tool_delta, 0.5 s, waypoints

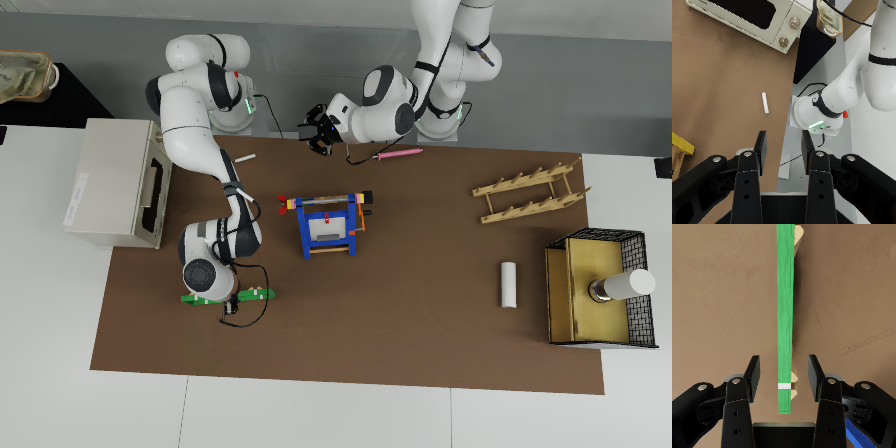R -290 1296 161, 0 100 0, -9 0 100, 48. L -94 1143 586, -74 63 23, -10 -44 89, 36. Camera 1449, 0 96 27, 100 0 0

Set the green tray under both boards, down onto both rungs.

R499502499500500500501 L506498504499500499499
